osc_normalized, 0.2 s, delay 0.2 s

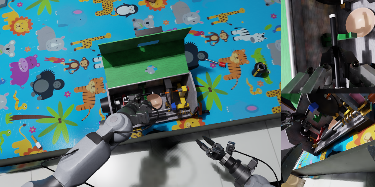R 349 -211 309, 79 61 -10, 28 -50 -82, 100. L 549 12 392, 61 -32 -72, -77 -3 -64, 9. Camera 105 84 1605, 35 -6 -93, -17 -99 0

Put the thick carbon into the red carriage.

[0.000, 0.000, 0.000, 0.000, 0.000, 0.000, -0.99, 0.006, 0.003, -0.025, 0.000, 0.000, 0.000, 1.00]
